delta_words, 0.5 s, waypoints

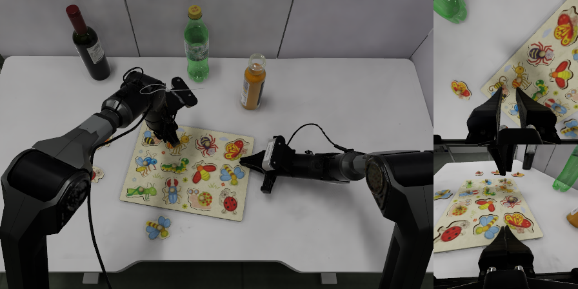R 81 830 352, -85 46 25, 28 0 96, 0. L -118 785 419, 5 99 14, 56 9 -82, 27. Camera 847, 1 90 43, 100 -1 0

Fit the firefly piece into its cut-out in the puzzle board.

R right 3 down 7 near 3 tipnear 1 tipright 1 L left 171 down 11 away 8 tipnear 7 cw 31 tipleft 5 open 1
